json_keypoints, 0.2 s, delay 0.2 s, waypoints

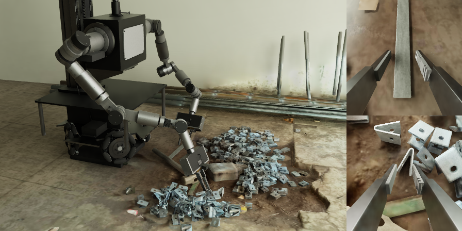R 517 -188 7, 44 -8 -89, -19 -98 0, 24. L 271 212 15, -6 -64 -77, -100 10 0, 40. Camera 906 -1674 910, -32 88 -34, 94 35 0
{"right": {"points": [463.7, -178.4, 114.6, 520.9, -166.7, 7.5, 512.6, -209.8, 7.4]}, "left": {"points": [278.8, 288.6, 107.3, 241.3, 215.0, 15.3, 301.0, 209.3, 15.1]}}

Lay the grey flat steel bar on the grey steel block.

{"right": {"points": [463.3, -178.9, 114.2, 518.2, -179.0, 7.0, 514.5, -198.6, 6.9]}, "left": {"points": [278.7, 282.1, 111.4, 241.2, 209.0, 18.8, 301.3, 203.5, 18.5]}}
